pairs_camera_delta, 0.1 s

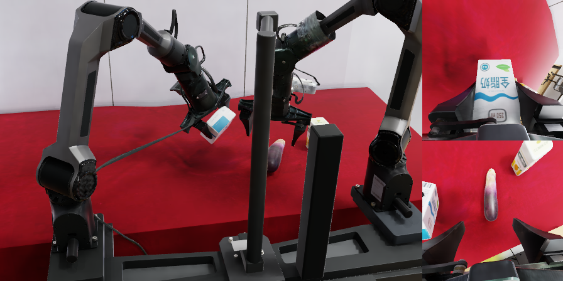R 141 -14 1242, -2 72 70, 95 22 -20, 99. L 13 -41 1316, 36 61 70, 64 -71 29, 63. Camera 711, 0 -87 -50

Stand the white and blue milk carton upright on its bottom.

R: position x=-4 y=+7 z=+6 rotation rx=+0.0 ry=+4.0 rz=-2.9 grip=+1 | L: position x=+2 y=-10 z=-1 rotation rx=-4.9 ry=-3.0 rz=-6.9 grip=-11
